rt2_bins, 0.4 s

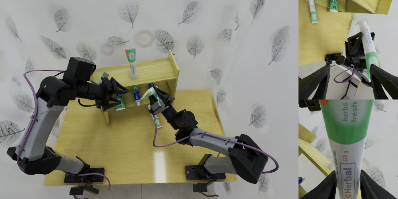R 261 -50 388, 66 59 46, 21 -74 64, 32. L 205 70 430, 24 -75 -61, 26 -56 79, 59. Camera -183 -42 959, 57 1 -82, -2 -100 -2

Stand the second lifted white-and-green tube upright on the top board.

0 154 120 142 155 174 111 194 128 128 128 128 129 128 85
